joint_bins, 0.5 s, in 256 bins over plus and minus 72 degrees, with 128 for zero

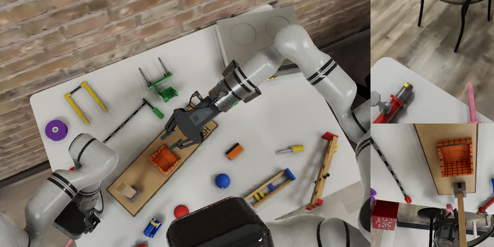R joints 36 95 -96 -75 -76 -87 277, 292 -12 226, -16 84 -51, -97 -23 -8, 23. L joints -51 -99 139 73 121 104 0, 220 276 34, -27 42 -87, 83 56 1, 32. Camera 116 27 990, 25 -11 -96, -39 -92 0

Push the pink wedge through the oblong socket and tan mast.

128 128 128 128 128 128 128 95 132 127 131 126 131 124 129 0
